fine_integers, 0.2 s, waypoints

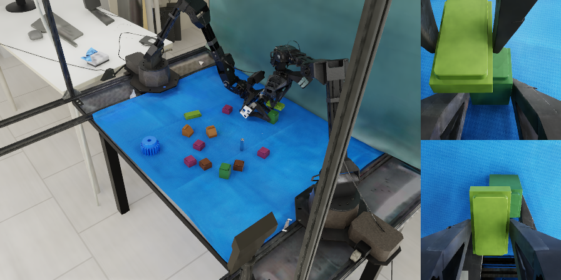R 226 -26 78, 1 0 -100, -96 -27 -1, 31. L 210 -21 19, 24 -87 -42, -96 -27 0, 31. Camera -711 -804 891, 48 60 -64, 78 -63 0
22581,-2648,7795,-24994,18939,-40,3126,20995,-2140,1890,17604,-13404,11173,3082

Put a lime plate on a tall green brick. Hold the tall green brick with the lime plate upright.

22330,-2609,7610,-25067,18851,-50,1610,21034,-2477,1964,17537,-13393,11254,1600
